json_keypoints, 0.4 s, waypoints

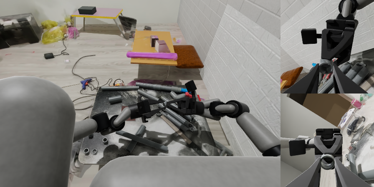R 409 -43 174, 3 99 17, 52 13 -85, 20. L 407 -19 173, 26 -97 0, -82 -22 -53, 20. Base. Camera 63 58 611, 68 2 -73, 1 -100 -2
{"right": {"points": [405.9, -161.0, 154.1, 398.7, -45.3, 191.0, 419.4, -40.1, 157.1]}, "left": {"points": [375.6, 96.7, 173.2, 390.2, -23.6, 162.9, 423.0, -14.8, 184.0]}, "base": [0.0, 0.0, 0.000]}

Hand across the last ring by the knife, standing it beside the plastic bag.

{"right": {"points": [405.7, -160.9, 154.5, 394.6, -46.4, 197.8, 422.3, -39.1, 152.4]}, "left": {"points": [375.4, 96.6, 173.3, 392.6, -23.0, 164.7, 420.2, -15.6, 182.5]}, "base": [0.0, 0.1, 0.000]}
